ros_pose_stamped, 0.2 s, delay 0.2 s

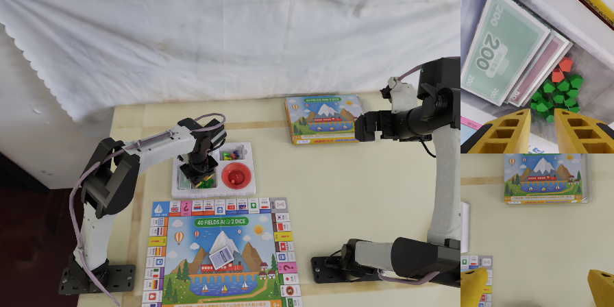R 268 -395 320, 47 0 -88, 0 -100 -1, 94. L 288 67 38, -7 1 -100, 58 -81 -5, 20. Camera -116 -10 874, 51 -2 -86, -4 -100 0
right_pose: {position: {x: 0.2678, y: -0.3946, z: 0.3201}, orientation: {x: -0.971, y: 0.002, z: -0.241, w: 0.002}}
right_gripper: {position: 0.0940}
left_pose: {position: {x: 0.2882, y: 0.0673, z: 0.0384}, orientation: {x: -0.951, y: -0.307, z: 0.033, w: 0.015}}
left_gripper: {position: 0.0202}

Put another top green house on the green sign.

right_pose: {position: {x: 0.2678, y: -0.3946, z: 0.3202}, orientation: {x: -0.970, y: 0.002, z: -0.241, w: 0.002}}
left_pose: {position: {x: 0.2899, y: 0.0679, z: 0.0288}, orientation: {x: -0.949, y: -0.311, z: 0.035, w: 0.024}}
